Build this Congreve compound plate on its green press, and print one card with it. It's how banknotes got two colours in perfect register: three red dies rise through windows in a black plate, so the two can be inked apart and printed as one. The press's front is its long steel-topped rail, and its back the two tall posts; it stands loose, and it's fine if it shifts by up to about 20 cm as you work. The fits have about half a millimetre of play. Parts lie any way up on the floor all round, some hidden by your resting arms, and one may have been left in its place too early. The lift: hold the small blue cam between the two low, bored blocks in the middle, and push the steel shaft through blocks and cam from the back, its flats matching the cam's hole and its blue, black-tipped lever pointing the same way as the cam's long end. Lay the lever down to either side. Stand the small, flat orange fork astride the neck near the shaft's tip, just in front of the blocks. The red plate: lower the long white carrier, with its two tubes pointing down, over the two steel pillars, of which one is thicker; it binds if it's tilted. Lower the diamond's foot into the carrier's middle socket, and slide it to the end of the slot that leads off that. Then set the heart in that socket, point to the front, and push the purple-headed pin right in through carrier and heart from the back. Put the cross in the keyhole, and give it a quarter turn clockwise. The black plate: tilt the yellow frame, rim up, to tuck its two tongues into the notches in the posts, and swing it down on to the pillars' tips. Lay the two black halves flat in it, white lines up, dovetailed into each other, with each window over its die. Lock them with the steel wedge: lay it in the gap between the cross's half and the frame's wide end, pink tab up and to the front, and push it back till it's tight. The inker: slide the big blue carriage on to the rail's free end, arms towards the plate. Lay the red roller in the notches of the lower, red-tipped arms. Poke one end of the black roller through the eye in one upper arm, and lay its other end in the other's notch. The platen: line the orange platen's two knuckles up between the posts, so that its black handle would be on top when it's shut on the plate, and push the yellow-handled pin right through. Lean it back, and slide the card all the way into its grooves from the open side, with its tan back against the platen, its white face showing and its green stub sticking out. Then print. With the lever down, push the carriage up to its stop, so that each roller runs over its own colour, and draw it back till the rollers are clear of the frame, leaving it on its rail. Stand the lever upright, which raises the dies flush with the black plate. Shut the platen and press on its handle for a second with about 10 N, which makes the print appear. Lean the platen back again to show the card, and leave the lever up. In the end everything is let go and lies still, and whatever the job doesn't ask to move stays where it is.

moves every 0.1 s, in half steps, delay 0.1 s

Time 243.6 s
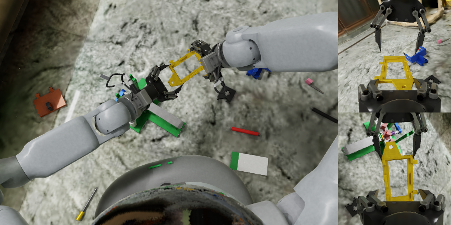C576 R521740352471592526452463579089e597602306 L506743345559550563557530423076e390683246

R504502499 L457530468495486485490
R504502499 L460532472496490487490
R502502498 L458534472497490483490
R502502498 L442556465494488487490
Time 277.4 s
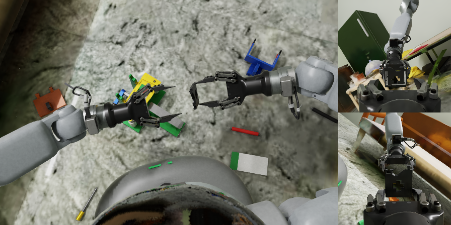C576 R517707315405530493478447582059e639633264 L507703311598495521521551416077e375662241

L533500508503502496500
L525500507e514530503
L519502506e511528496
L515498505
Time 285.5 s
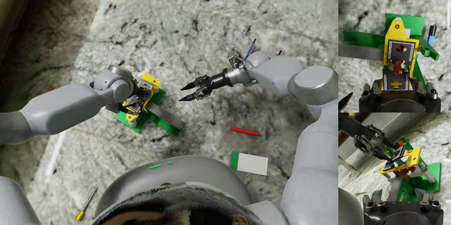C576 R509780337412541477510563577072e592675303 L476779341520594528411506544060e397664273

L493512507501512514490
L497514504501512516490
L496514501501512516490
L497508506500508510490e529470532
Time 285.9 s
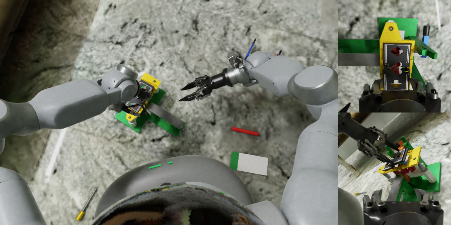C576 R509780337412541477510563577072e592675303 L475782341513596526414497552060e402660279

L495504505e520470524
L494498509
hold
hold
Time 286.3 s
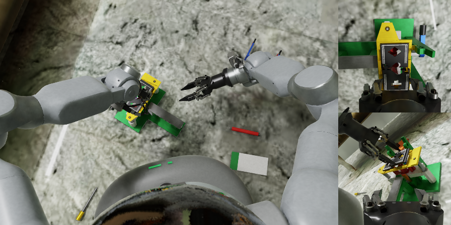C576 R509780337412541477510563577072e592675303 L474783342510596526416494554060e405657282

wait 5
L502500498502500498490
L504502499505500497490
L501504496
L495508493e506484509
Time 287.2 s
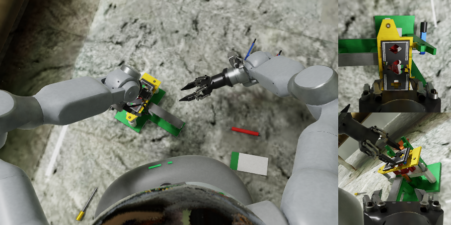C576 R509780337412541477510563577072e592675303 L475782342512595528416494554060e405656282

L496506497e512480514
L498504500
L498502498
L499502494
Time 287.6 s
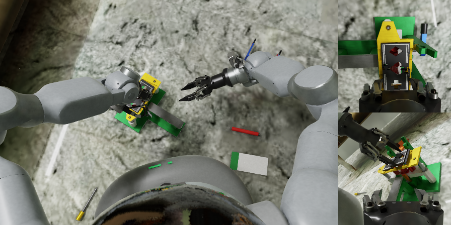C576 R509780337412541477510563577072e592675303 L475783342512595528416494553060e406654284

L501502494
L499504494e506486509
L497504493e508484510
L497502493
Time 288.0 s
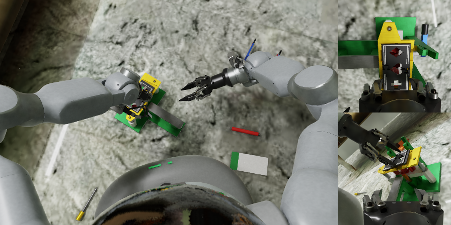C576 R509780337412541477510563577072e592675303 L475783341512595528415494553060e406653284

L499504496496500499490
L500506498493500497490
L500506500493500497490
L498506500493500497490
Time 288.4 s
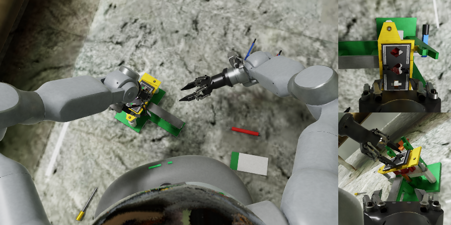C576 R509780337412541477510563577072e592675303 L475784341513596526416497553060e407652285

L498504500e509490508
Le507490507
hold
hold
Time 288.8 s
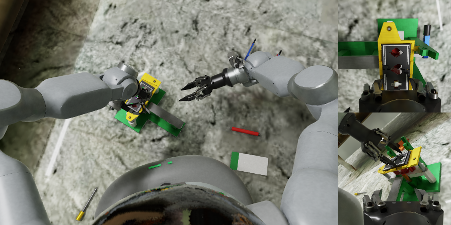C576 R509780337412541477510563577072e592675303 L475784341514596523416500554060e408651286

hold
L500502500
L500504502496498499490
L502504502
L501504504496498499490
L502504502e513494508
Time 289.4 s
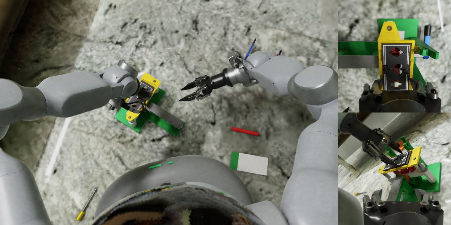C576 R509780337412541477510563577072e592675303 L475785342514597522415501553060e409651287

L502504502e512492510
L500504500
L498504498
L497504495
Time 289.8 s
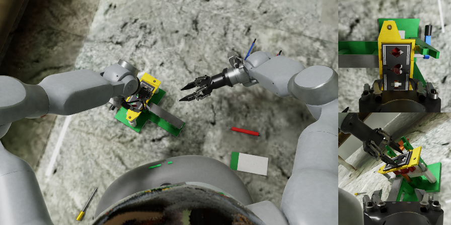C576 R509780337412541477510563577072e592675303 L475785342515597521415501553059e411650288

L497504495
L497504495
L497504495
L497504495
L497504495
L497504495
L497504495
L497504495
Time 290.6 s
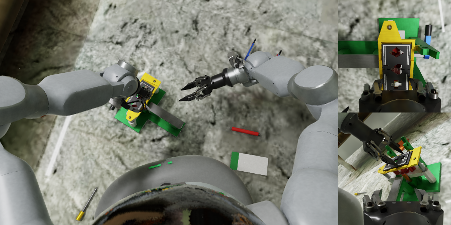C576 R509780337412541477510563577072e592675303 L475785342515597522415502552059e410650288

L497504495
L497504495
L497504495
L497504495
L497504495
L497504495
L497504495
L495504493
L495504493
L494504491
L494504491
L496504491
L495504493
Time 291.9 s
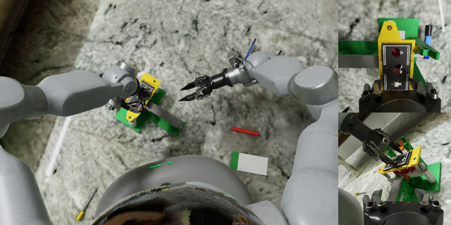C576 R509780337412541477510563577072e592675303 L475785342515596522415502552059e410650287

L495504493
L495504493
L495504493
L495504493
L495504493
L495504493
L495504493
L495504493
L497504495
L497504495
L498502498
L500500500
L500500500498498502514
L500500500498498502507
L500500500500500502506
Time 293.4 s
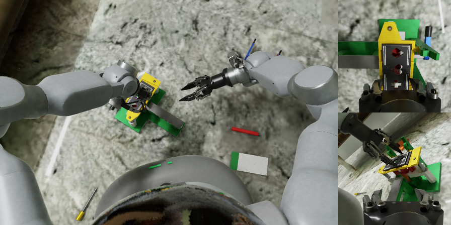C576 R509780337412541477510563577072e592675303 L475786341514597521414502552063e410650287

L503496507
L503496505
L503496505
L503488505
L502480502
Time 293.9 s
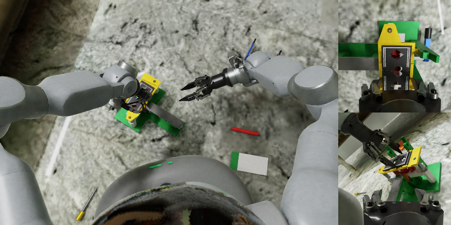C576 R509780337412541477510563577072e592675303 L474786341514597520414501552066e410650287

L500468500
L499460504
L502456502
L504452503e493456503
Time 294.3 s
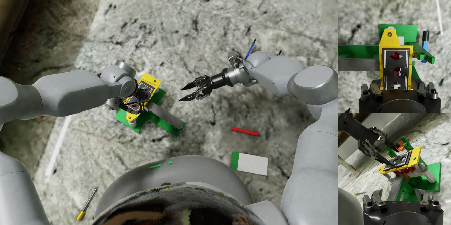C576 R509780337412541477510563577072e592674303 L473781339513597520415501552066e407646286

R516498503494508487500 L503452505507496483500e464462483
R531496506488516475500 L498454510514494468500
R550488505487520471500 L483460505513492464500
R559494501487520471500 L484456507513492464500
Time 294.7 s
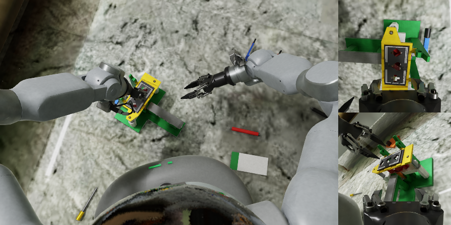C576 R513780339416550482523565572072e598668304 L472774339526593526414511549066e398641281

R567496500487520473500 L483456513513492464500
R573500503489522473500 L479458514511492463500
R549500501493514484500 L487472514508494477500
R549500501494514487500 L483476517508494481500
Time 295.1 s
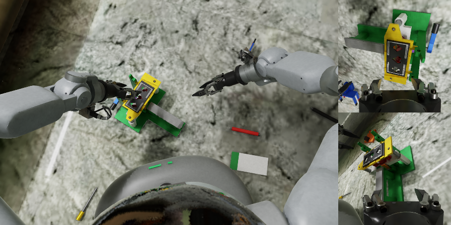C576 R526780341424565489545564562072e608657302 L467767339546582533416528546066e386641269

R562504506491518482500 L488468518509496473500
R562502507493516482500 L476476520508496477500
R562504507495516485500 L478478520506496479500
R566506506495518485500e533486474 L484472521507496475500
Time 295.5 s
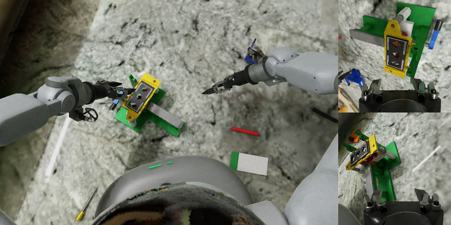C576 R537781342431572494559560554072e614653298 L464763340558573537420540545066e381644262

R572508507495518483500 L478476522509494475500e484524468
R570506509495518483493 L480480519506496477500e489528473
R567506511495518485493 L484480519506496477500
R573506512497520485494 L483480523509496475500
